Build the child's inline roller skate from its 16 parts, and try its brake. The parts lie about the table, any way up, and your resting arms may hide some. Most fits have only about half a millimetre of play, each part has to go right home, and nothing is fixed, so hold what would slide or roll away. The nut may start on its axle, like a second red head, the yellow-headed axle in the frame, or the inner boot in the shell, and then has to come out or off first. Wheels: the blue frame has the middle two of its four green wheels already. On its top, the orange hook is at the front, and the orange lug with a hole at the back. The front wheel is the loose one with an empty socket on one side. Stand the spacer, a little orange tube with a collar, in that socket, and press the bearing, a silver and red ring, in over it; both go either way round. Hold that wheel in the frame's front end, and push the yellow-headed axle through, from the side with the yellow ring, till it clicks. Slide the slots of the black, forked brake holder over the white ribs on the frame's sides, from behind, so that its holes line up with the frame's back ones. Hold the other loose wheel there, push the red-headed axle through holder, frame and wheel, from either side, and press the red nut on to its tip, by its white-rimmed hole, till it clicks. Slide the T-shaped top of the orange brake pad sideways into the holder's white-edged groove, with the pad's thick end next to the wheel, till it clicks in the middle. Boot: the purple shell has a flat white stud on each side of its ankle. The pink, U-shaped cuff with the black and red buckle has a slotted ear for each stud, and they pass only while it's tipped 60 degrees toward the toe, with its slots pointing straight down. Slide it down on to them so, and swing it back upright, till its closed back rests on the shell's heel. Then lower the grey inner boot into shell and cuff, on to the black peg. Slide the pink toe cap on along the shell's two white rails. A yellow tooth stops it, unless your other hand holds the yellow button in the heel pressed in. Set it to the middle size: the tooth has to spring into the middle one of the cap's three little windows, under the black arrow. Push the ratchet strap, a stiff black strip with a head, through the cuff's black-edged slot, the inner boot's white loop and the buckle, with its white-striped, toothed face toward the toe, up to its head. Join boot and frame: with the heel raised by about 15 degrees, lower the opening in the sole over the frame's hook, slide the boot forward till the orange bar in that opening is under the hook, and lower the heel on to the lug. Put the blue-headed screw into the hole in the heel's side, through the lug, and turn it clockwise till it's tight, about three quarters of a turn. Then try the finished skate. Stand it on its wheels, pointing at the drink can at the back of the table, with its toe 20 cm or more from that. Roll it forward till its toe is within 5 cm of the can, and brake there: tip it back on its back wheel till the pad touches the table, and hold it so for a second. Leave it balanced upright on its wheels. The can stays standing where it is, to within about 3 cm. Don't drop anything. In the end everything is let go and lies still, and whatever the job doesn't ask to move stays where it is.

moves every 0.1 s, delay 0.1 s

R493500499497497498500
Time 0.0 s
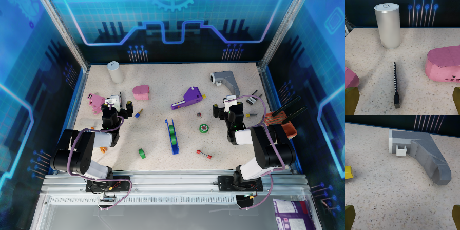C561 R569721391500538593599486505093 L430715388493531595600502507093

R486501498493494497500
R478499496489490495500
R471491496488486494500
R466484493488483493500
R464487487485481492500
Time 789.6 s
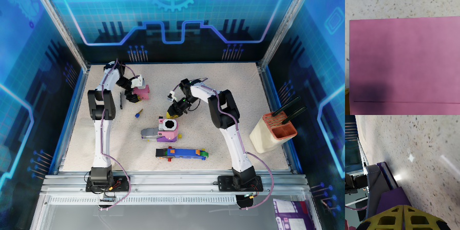C561 R491732374425550457545587522000 L452740419558581503499505400092

hold
L500501500500500500460
L500500500500500500460
L500495498501500500477
L500490496502500500487
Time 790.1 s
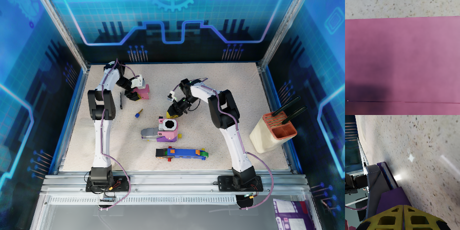C561 R491732374425550457545587522000 L452740419558581503499504400064

L500484493503500500487
L500479491504500500487
L499474491506500500490
L499469495507500500490
L499470500509500501490
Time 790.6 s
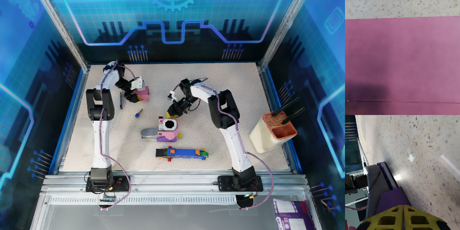C561 R491732374425550457545587522000 L452740414558581501499502400064

L500471506510500501490
L500473507509500501490
L499475509509500501490
L499475508509500501490
L499475508509500501490
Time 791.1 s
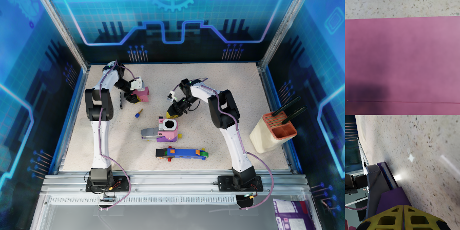C561 R491732374425550457545587522000 L452738413558581501499502400064

L500477508508500501490
L500482506507500500490
L500491504504500500490
hold
L500504500
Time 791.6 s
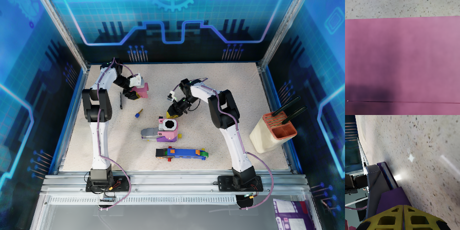C561 R491732374425550457545587522000 L452731415558581508499510401064

L500504499
L500504499
L500504499
L500503499
L500503499
L500503499
L500503499
L500502499
L500502500
L494499489
L488497479
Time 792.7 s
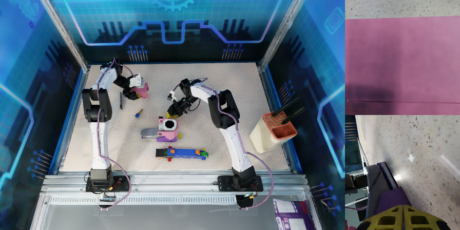C561 R491732374425550457545587522000 L452732415558581508499510400064

L482493467499501500490
L478482468503501500490
L477477476506501500490
L479481474506501500490
L482487470505502500490
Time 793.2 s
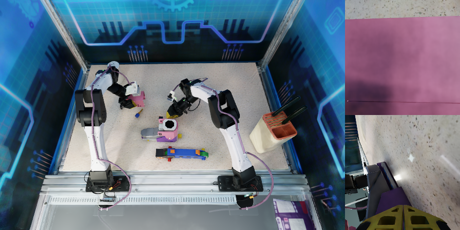C561 R491732374425550457545587522000 L448733400558581502500503400064

L483492463503503500490
L486492476504502500490
L487492477505502500490
L488494473505502500490
L487495462503502499490
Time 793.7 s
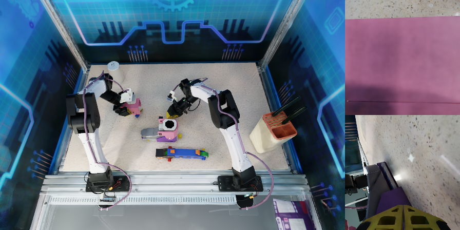C561 R491732374425550457545587522000 L443732387558581501499502400064

L489494473503502499490
L490495474504502499490
L492497470503502499490
L492499459
L493497473502502499490
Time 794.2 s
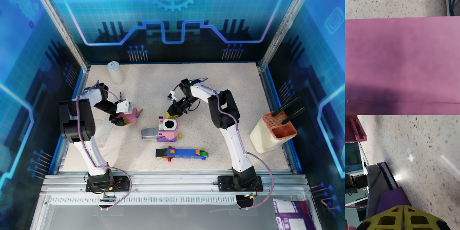C561 R491732374425550457545587522000 L441733372559581500499501400064

L494498474503502499490
L496500473503502499490
L496501466
L497500471
L498500479503502499490
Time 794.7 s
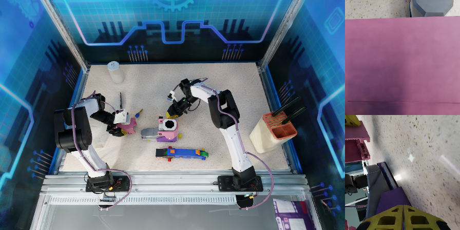C561 R491732374425550457545587522000 L440734359559581499498501400064

L499502482
L499500489
L501501493
L502502497
L504503496
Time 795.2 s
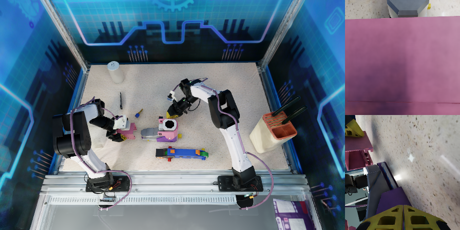C561 R491732374425550457544587522000 L440736353559581500497502400064

L503502497
L504501498
L506501499
L508503498
L507502498
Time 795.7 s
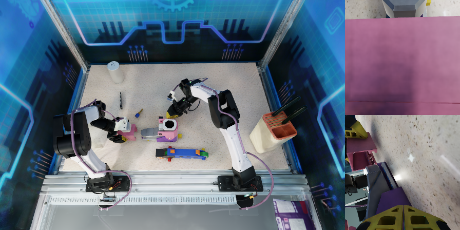C561 R491732374425550457545587522000 L441738352559581501496503400064

L505500499
L503498499
L502497499
L502497498
L502497498
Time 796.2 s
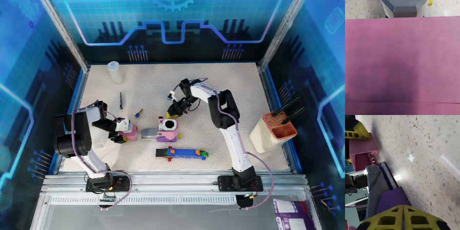C561 R491732374425550457544587522000 L442739353559581501497504400064

L502498498
L502498498
L502498498
L502498498
L502498498
L502498498
L501499497
L501499497
L500500497
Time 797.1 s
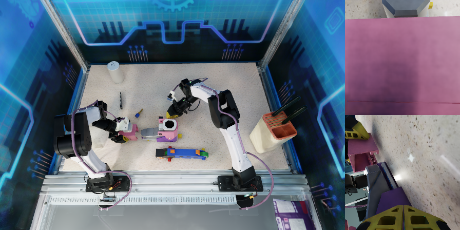C561 R491732374425550457544587522000 L442738353560580502497504400064

L500500498
hold
hold
hold
hold
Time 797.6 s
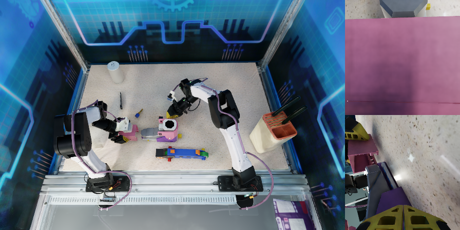C561 R491732374425550457544587522000 L442738352560580501497503400064

hold
L502502500
L504503500500499500490
L506505499
L506505501
L505504505
L505503509504499500490
L505503510504499500490
